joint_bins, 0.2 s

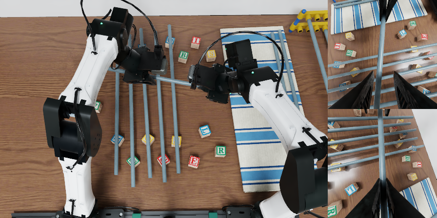R joints 14 99 72 -36 -25 -62, 383 -88 151, 31 50 -81, 95 -22 23, 12. L joints -14 125 115 -76 35 86, 408 59 166, -7 -58 -81, -99 17 -3, 39. Camera 17 31 925, 35 0 -94, -1 -100 0

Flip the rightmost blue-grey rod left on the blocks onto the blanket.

120 118 117 132 130 138 0 130 103 102 146 127 95 101
